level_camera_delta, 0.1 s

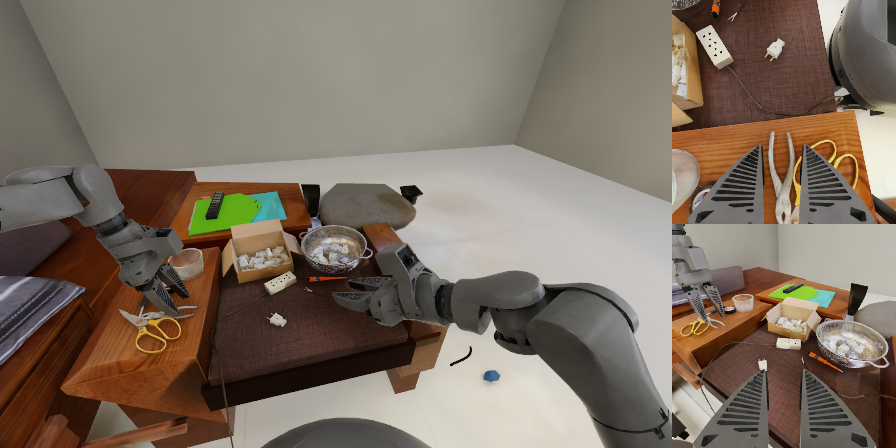R 25 449 429, -60 53 59, 70 0 71, 44. L -394 538 471, 23 97 3, 12 0 -99, 51. Base. Camera 668, 0 54 84, 100 0 0

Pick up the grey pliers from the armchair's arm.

R500500500500500500501 L500502502500500500501 B500500500
